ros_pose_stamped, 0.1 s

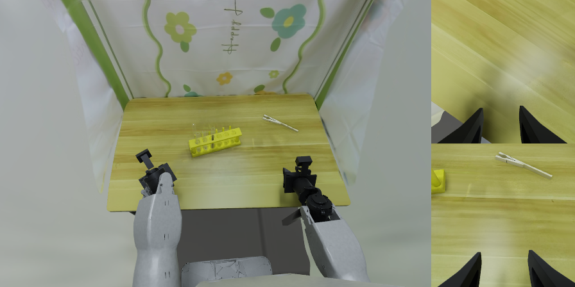R 448 -247 124, 82 -1 -57, -1 -100 0, 44. L 452 242 135, 41 24 -88, 51 -86 1, 34. Base. Head -5 60. Camera 163 54 865, 49 -4 -87, -8 -100 0
right_pose: {position: {x: 0.4483, y: -0.2473, z: 0.1241}, orientation: {x: 0.886, y: -0.003, z: 0.464, w: 0.003}}
right_gripper: {position: 0.0438}
left_pose: {position: {x: 0.4518, y: 0.2422, z: 0.1347}, orientation: {x: -0.935, y: -0.258, z: -0.235, w: 0.061}}
left_gripper: {position: 0.0338}
base: {forward: 0.0000, left: 0.0000, turn_left: 0.000}
head: {pan: -0.081, tilt: 1.052}

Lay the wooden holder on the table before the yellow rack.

right_pose: {position: {x: 0.4483, y: -0.2474, z: 0.1242}, orientation: {x: 0.886, y: -0.003, z: 0.463, w: 0.003}}
right_gripper: {position: 0.0451}
left_pose: {position: {x: 0.4518, y: 0.2420, z: 0.1347}, orientation: {x: -0.935, y: -0.258, z: -0.236, w: 0.061}}
left_gripper: {position: 0.0345}
base: {forward: 0.0098, left: 0.0022, turn_left: 0.003}
